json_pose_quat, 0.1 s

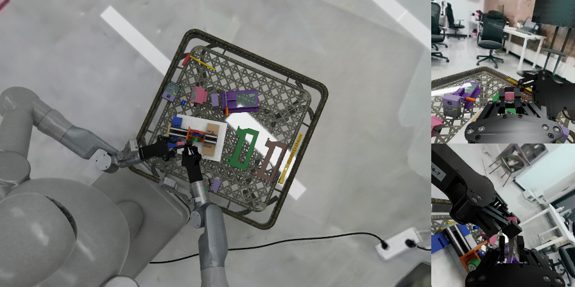R 431 -34 202, 50 86 -14, 61 -23 76, 18. L 412 -11 220, 87 -49 7, -50 -86 14, 13. Camera 414 -191 1491, 7 7 -99, 71 -70 0
{"right": {"position": [0.431, -0.034, 0.202], "rotation": [0.057, -0.435, -0.619, -0.652], "gripper": 0.018}, "left": {"position": [0.412, -0.011, 0.220], "rotation": [0.236, 0.670, -0.127, 0.692], "gripper": 0.013}}

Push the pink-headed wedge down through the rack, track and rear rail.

{"right": {"position": [0.429, -0.037, 0.202], "rotation": [0.057, -0.435, -0.619, -0.651]}, "left": {"rotation": [0.236, 0.670, -0.126, 0.693], "gripper": 0.000}}
